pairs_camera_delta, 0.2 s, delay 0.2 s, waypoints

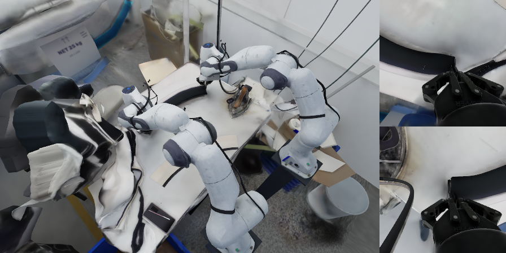R 112 -293 1477, 2 55 83, -99 11 -5, 9. L -296 7 1276, 2 55 83, -31 80 -52, 9. Camera 1139, 0 -56 -83

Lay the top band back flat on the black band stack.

R: position x=-4 y=-3 z=-4 rotation rx=-0.5 ry=-0.3 rz=+1.3 grip=-9 | L: position x=+0 y=-3 z=-3 rotation rx=-0.4 ry=-1.2 rz=-0.5 grip=-9
